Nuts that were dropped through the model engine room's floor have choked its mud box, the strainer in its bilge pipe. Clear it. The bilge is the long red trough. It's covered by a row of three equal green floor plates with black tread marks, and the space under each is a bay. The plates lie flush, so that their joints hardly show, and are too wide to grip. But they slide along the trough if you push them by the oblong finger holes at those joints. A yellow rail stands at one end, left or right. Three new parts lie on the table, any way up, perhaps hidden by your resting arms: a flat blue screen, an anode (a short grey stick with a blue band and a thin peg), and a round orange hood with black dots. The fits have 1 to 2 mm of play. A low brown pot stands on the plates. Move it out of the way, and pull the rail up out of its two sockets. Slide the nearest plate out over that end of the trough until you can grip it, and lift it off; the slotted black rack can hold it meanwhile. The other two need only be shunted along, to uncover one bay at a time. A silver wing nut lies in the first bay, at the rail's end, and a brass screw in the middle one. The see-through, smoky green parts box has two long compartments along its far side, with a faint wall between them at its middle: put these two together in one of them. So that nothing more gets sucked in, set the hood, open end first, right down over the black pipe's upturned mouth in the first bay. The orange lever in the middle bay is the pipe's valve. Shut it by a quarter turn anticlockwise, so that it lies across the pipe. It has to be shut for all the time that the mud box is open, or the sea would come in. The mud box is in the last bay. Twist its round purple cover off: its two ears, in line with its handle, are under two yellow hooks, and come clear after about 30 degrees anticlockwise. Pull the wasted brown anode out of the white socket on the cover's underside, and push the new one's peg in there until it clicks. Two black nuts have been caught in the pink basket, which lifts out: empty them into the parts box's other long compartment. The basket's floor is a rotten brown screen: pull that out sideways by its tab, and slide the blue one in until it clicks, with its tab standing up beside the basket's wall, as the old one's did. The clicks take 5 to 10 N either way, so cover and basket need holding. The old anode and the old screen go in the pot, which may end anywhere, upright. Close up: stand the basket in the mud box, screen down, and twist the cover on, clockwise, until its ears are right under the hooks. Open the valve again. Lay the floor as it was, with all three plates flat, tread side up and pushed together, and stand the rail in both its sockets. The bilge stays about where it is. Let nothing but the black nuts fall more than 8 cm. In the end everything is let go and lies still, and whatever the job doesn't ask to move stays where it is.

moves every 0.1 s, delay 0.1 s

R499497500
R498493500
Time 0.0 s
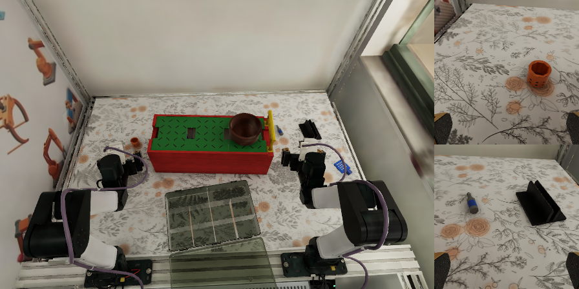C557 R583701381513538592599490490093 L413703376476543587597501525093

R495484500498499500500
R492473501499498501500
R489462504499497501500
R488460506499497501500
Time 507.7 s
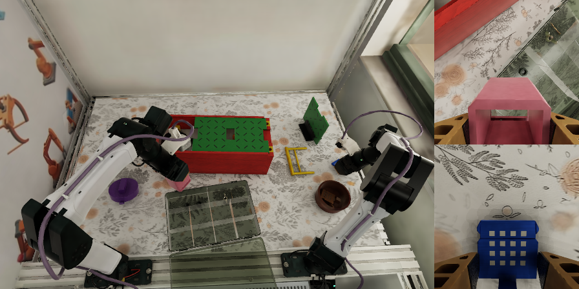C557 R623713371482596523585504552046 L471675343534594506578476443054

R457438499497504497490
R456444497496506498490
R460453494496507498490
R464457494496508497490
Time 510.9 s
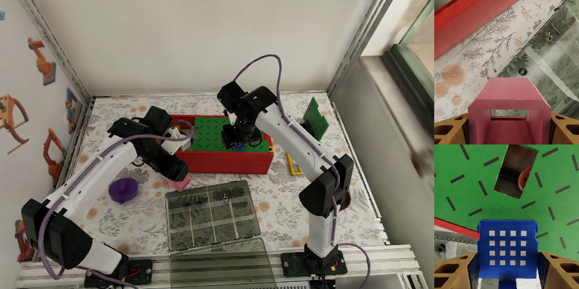C557 R517670368492598521595501532046 L471675343534594506578476443054

R486492506505507498490
R490492507505506498490
R494493506505505498490
R496494506505504498490
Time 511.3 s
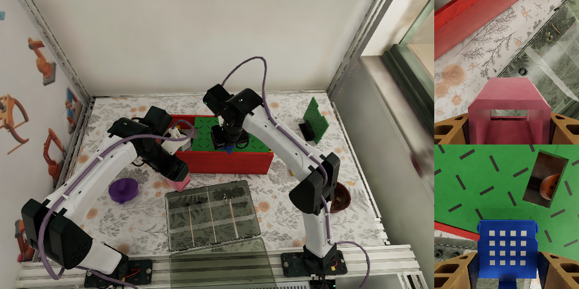C557 R510671368492597522596501528046 L471675343534594506578476443054

R496494506505503498490
R496494508505503498490
R495494509505503498490
R497494509506503499490
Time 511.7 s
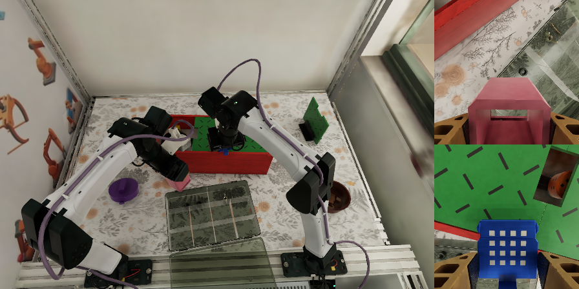C557 R507673367493597522597501526046 L471675343534594506578476443054

R499495509506502499490
R502494508505502498490
R503493508505502498490
R502492509506502498490
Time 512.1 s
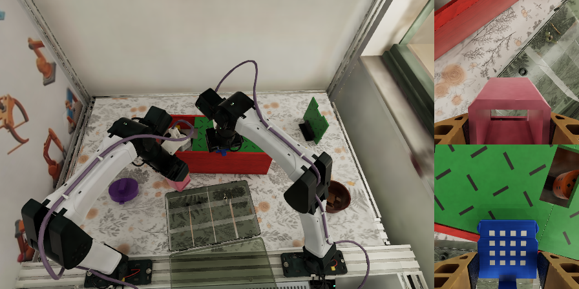C557 R506673367494597522597501525046 L471675343534594506578476443054

R502492509506501498490
R502492509505501499490
R502493509505501499490
R503492509505501499490
R503493509505501499490
R503492509505501499490
R503492509505501499490
R503492509505501499490
R503492509505501499490
R503492509505501499490
R502493509505501499490
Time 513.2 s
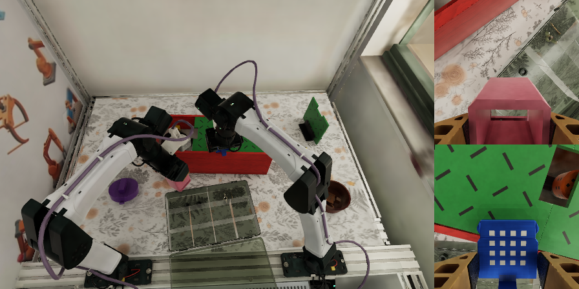C557 R506673367494597523597500525046 L471675343534594506578476443054

R501493508504501499490
R501495506503501500490
R500497504
R501499503
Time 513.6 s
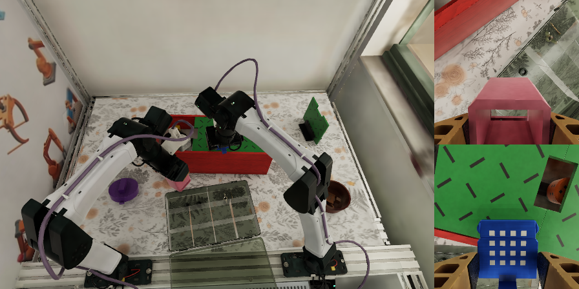C557 R507672368495597526597499524046 L471675343534594506578476443054

R501499503
R501499503
R501499503
R501499503
R501499503
R500499502
R500499502
R500499502
R500499502
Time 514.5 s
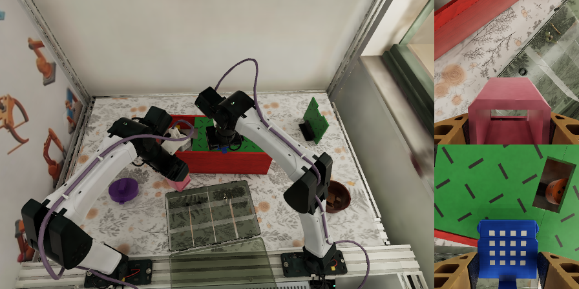C557 R507672368495596526597498524046 L471675343534594506578476443054

hold
hold
hold
hold
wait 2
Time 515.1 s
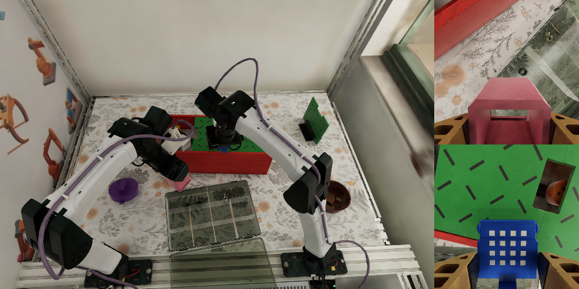C557 R506672369495596527597498524046 L471675343534594506578476443054

R500502500
R500505500
R500510499
R500515498
R501514498
R500507499501500502490
R500502500502500503490
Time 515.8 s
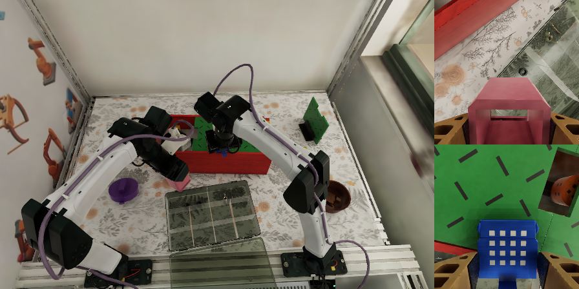C557 R507678368497597524597497524046 L471675343534594506578476443054

R500501498502500503490
R501498497
R502499496
R502500496
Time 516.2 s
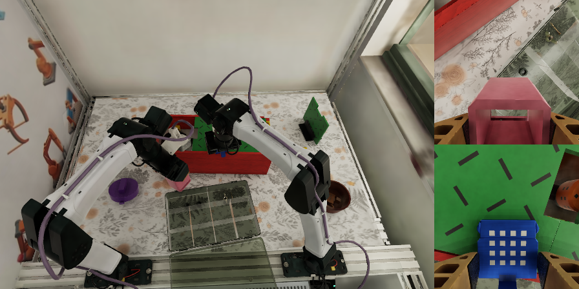C557 R506680369496597526597498524046 L471675343534594506578476443054

R502500495
R503500494
R503500494
R504500494
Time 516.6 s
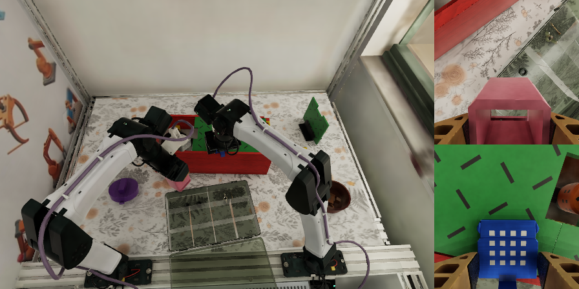C557 R506680370495596527597498524046 L471675343534594506578476443054

R504500494
R504500494
R504500493
R504500493
R504500494
R504500494
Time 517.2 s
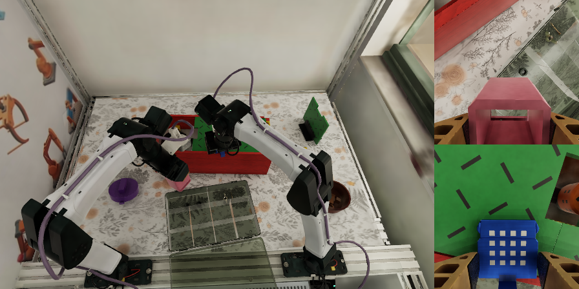C557 R506680370494596527597499524046 L471675343534594506578476443054

R504500494
R503500493
R503500493
R504500494
R504500494
R504500494
R503500494
R504500494
R504500494
R505500491497499499490
R506500488496499498490
R506500488496499498490
R506500490496499499490
R505499493497499499490
R503499495498500499490
R502499495
R503499495
R503499495
R503499495
R503499495
R503499495
R503499495
R503499495
R503499495
R503499496
R503499496
R503499496
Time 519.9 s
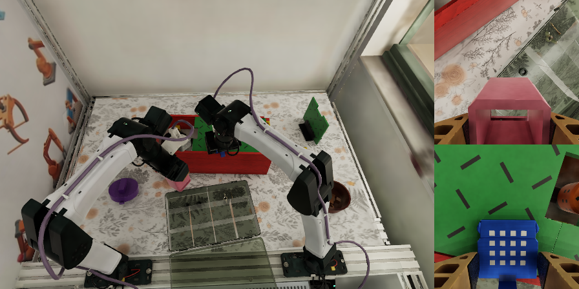C557 R506680369494596527597499524046 L471675343534594506578476443054

R502499496
R502499496
R502499496
R502499496
R502499497
R502499497
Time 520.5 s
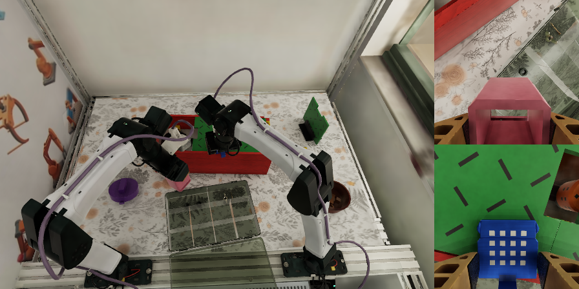C557 R506680369495596527597498524046 L471675343534594506578476443054

R501499498
hold
hold
R500499499500499501520
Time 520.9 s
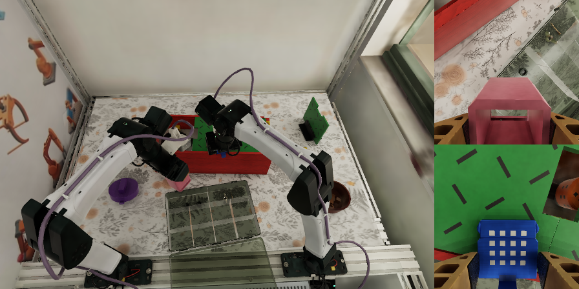C557 R506680369495596526597498524046 L471675343534594506578476443054

R500499499500499501520
R500499499500499501518
R498499500
R497499500
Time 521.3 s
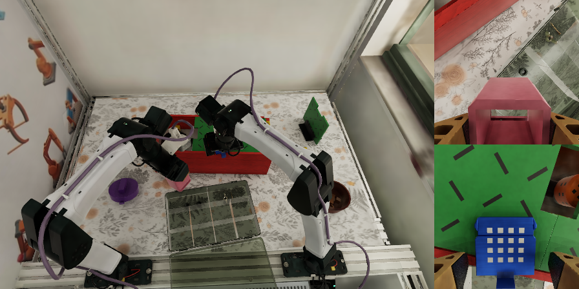C557 R507680368496597526597498524065 L471675343534594506578476443054

R497499500
R498500500
R498499500
R498499500
R497499500
R498499500
R498499500
R498499501
R498500500
R498499500
R498499500
R498499501
R498496500
R498492500
R498478500502500502500
R498464499504501503500
R496449500508503506500
R498446499510506506500
R500444495513509508500
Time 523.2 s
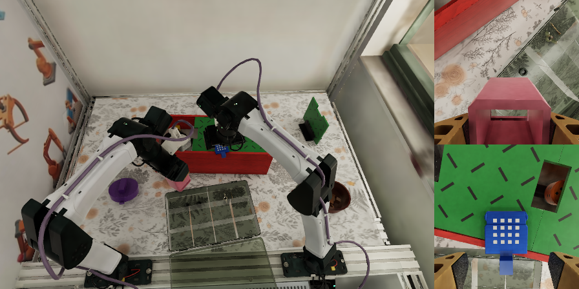C557 R507666368491595530598502522065 L471675343534594506578476443054

R501441494516511509500
R502447494518512511500
R502449496521513513500
R502460499521514515500
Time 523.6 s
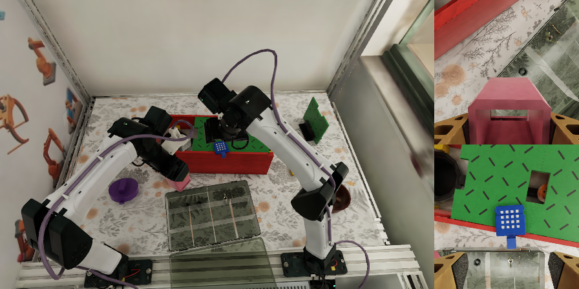C557 R508654364488591539599506515065 L471675343534594506578476443054

R497471504522514517500
R492482510521514519500
R488487514522513520500
R486488515523513522500
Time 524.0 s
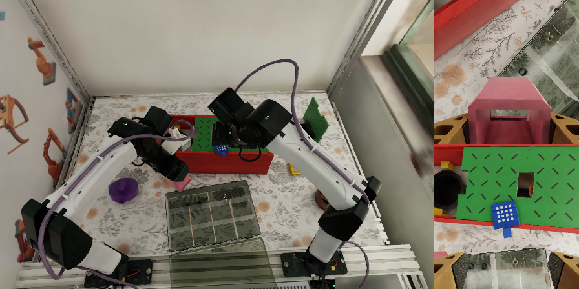C557 R512651359485584552599515504065 L471675343534594506578476443054

R485486514524513524500
R485485513524514527471
R485484513524514529471
R486485513524514530485
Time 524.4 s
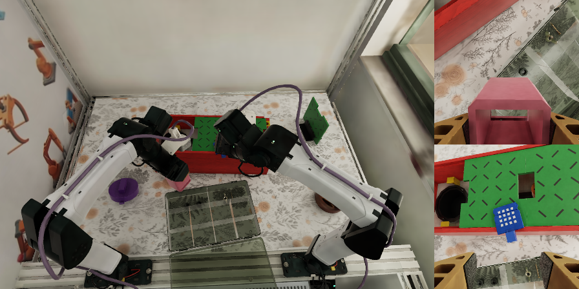C557 R512655357480576562596527498044 L471675343534594506578476443054

R486484512524514531500
R486483512523514532500
R487481511522514532500
R488480510521513533500
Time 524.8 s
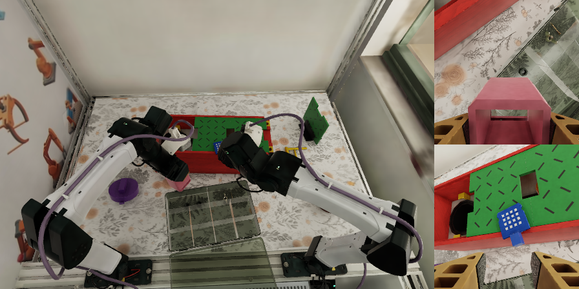C557 R512661355474561575588548492037 L471675343534594506578476443054

R490481508520513534500
R491481506520513535500
R492481505519513536500
R492480505518512536500
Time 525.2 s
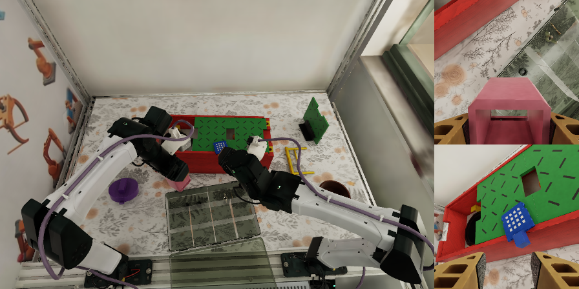C557 R512665354470549582576564490037 L471675343534594506578476443054

R494479504518512537500
R495477503517511537500
R496477502516510536500
R497477501515510536500
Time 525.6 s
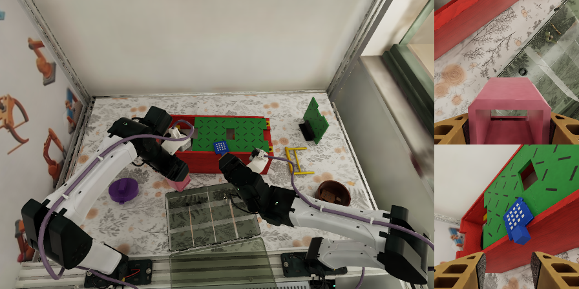C557 R511670353468535588559580490037 L471675343534594506578476443054

R498480500514509536500
R499487500512508533500
R499494500511507530500
R499498500510507528500
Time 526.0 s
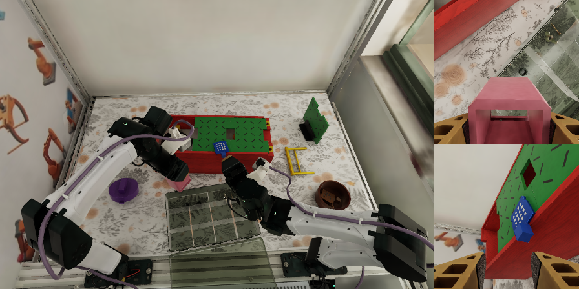C557 R511672352467522592539592492037 L471675343534594506578476443054

R499499499509506527500
R499491500509505523500
R500489500508504522500
R500489500508504521500
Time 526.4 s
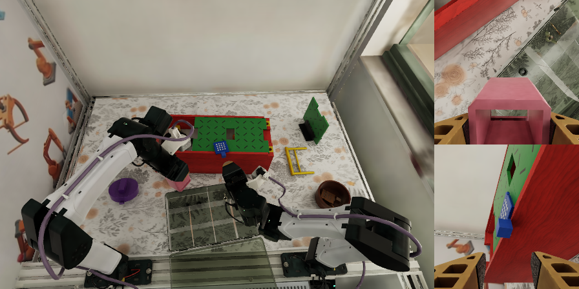C557 R511678352468514594524597494037 L471675343534594506578476443054

R501494499507503518500
R501493499506503515500
R501490500506503514500
R500489502506502514500
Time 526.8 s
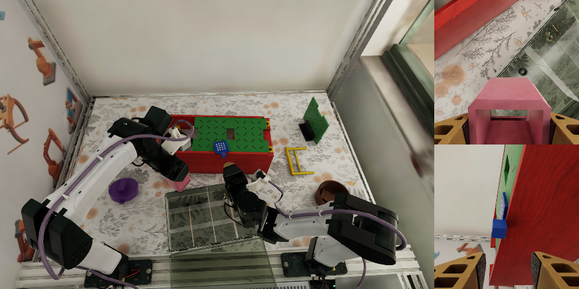C557 R511680352469510595517598495037 L471675343534594506578476443054

R501494502505502513500
R501495502505502512500
R502493503505502511500
R502491505505502510500
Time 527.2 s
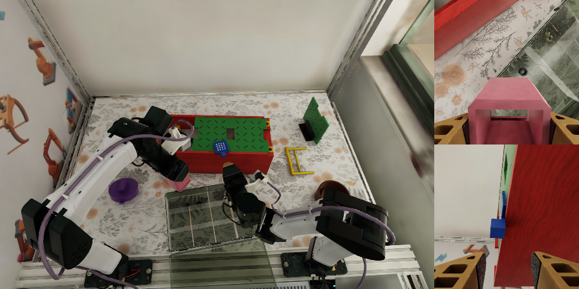C557 R510681352469508595512599496037 L471675343534594506578476443054

R502489504504502509500
R502489503504502508500
R502489503504501508500
R502489503504501508500
